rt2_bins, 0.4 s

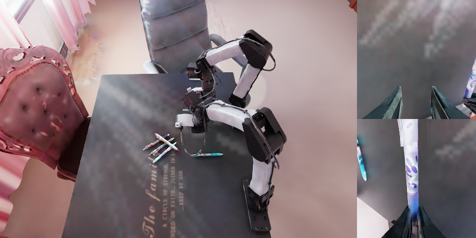R 157 -227 68, -2 56 -83, 7 -82 -56, 10. L 219 -110 80, 3 -33 -94, 1 -94 33, 36. Camera 316 455 948, -1 -57 -82, -100 2 0

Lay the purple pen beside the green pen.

0 134 144 128 140 128 128 243 130 116 125 113 127 129 160
